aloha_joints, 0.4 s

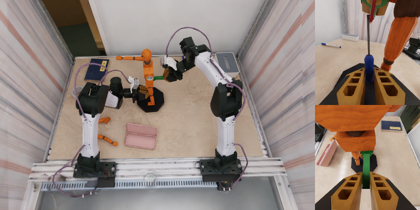R joints 18 122 116 -64 -43 -63, 415 -48 201, 1 73 -69, 100 -1 0, 14. L joints -13 133 61 62 73 0, 402 46 82, 5 -100 -4, -98 -6 19, 15. Camera -171 4 939, 50 -1 -87, -2 -100 0
[-0.228, 2.322, 1.062, 1.077, 1.280, 0.000, 0.16, 0.318, 2.128, 2.022, -1.125, -0.759, -1.108, 0.15]

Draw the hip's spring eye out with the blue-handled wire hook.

[-0.221, 2.332, 1.122, 1.057, 1.270, 0.005, 0.00, 0.315, 2.127, 2.023, -1.123, -0.759, -1.110, 0.00]
